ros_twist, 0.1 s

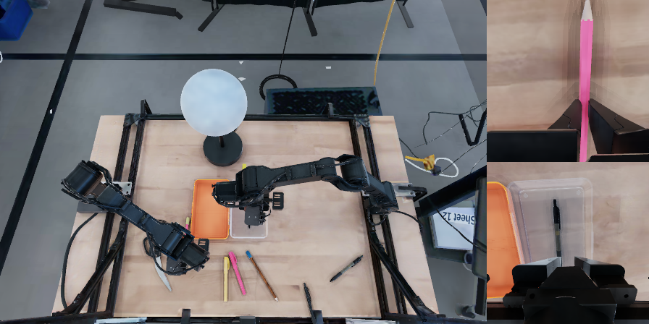R -23 -26 87, 1 -5 -100, -6 -100 5, 19. L -154 208 21, 2 2 -100, 3 100 2, 6. Camera -296 2 1033, 41 1 -91, 1 -100 -1

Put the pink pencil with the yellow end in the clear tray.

right_twist: {linear: {x: -0.197, y: -0.240, z: -0.027}, angular: {x: 0.00, y: -0.04, z: -0.65}}
right_gripper: {position: 0.020}
left_twist: {linear: {x: 0.000, y: -0.026, z: 0.173}, angular: {x: -0.03, y: 0.02, z: -0.01}}
left_gripper: {position: 0.000}
